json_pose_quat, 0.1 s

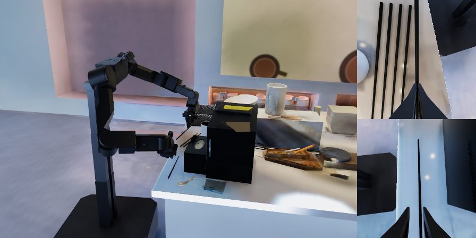R 357 -206 90, 8 57 -82, 99 -12 2, 18. L 418 283 78, -14 -39 -91, -95 30 2, 3. Camera 579 -1764 887, -10 93 -34, 99 11 0
{"right": {"position": [0.357, -0.206, 0.090], "rotation": [0.196, -0.711, -0.635, -0.231], "gripper": 0.018}, "left": {"position": [0.418, 0.283, 0.078], "rotation": [0.176, 0.580, -0.787, 0.119], "gripper": 0.003}}

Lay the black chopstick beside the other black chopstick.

{"right": {"position": [0.345, -0.189, 0.100], "rotation": [0.201, -0.707, -0.639, -0.227], "gripper": 0.019}, "left": {"position": [0.409, 0.253, 0.088], "rotation": [0.175, 0.588, -0.779, 0.132], "gripper": 0.000}}
